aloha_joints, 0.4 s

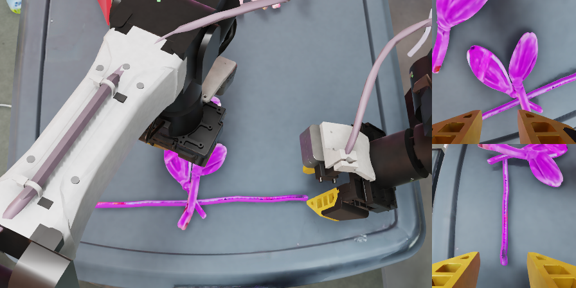R joints -5 124 85 -59 -44 -100, 381 -147 57, -3 71 -71, 100 4 -1, 37. L joints -26 140 130 -80 3 1, 424 17 79, -2 -4 -100, -44 -90 4, 27. Camera 154 5 718, 39 -4 -92, -2 -100 4
[-0.454, 2.449, 2.268, -1.394, 0.048, 0.009, 0.29, -0.088, 2.170, 1.492, -1.029, -0.767, -1.741, 0.39]

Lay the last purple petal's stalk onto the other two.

[-0.356, 2.506, 2.377, -1.325, 0.090, 0.338, 0.29, -0.089, 2.171, 1.503, -1.032, -0.765, -1.743, 0.41]
